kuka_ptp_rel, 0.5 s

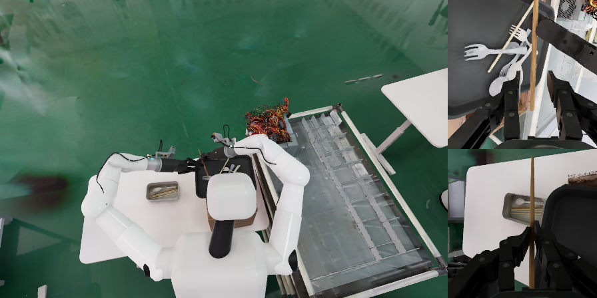R joints 124 -72 -90 58 -62 -59 117, 545 88 430, 26 64 -73, 22 -77 -60, 5. L joints -129 40 110 -58 27 71 -106, 485 101 445, 23 -76 -60, 23 -56 80, 30. Camera -107 -27 1581, 52 0 -85, -3 -100 -2

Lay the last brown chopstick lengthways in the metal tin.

R: GRIP(0.0)
L: PTP_REL {A1 2.25, A2 2.09, A3 -0.14, A4 -1.25, A5 -0.18, A6 -3.76, A7 -0.02}
L: GRIP(0.0)
